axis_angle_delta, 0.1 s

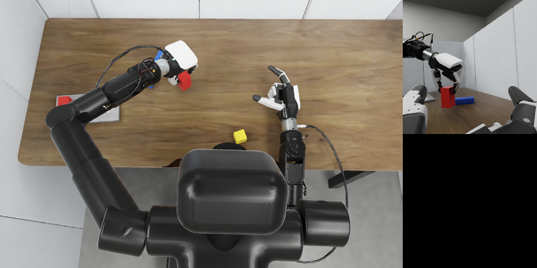R 447 -169 128, 48 80 37, 87 -49 -6, 105, tips -4 73 186, -4 199 180, -14 122 115, -33 124 111, -52 127 109. L 500 93 88, 0 0 -100, 61 -79 0, 35, tips 9 115 181, 8 169 177, 17 124 114, 36 124 110, 55 127 108. Camera -38 35 1065, 32 0 -95, -3 -100 -2

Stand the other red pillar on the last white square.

left position: -0.8 3.8 0.5; rotation: -0.08 -0.02 1.00 6.5; gripper: 1.2; index: 0.0 0.0 0.0
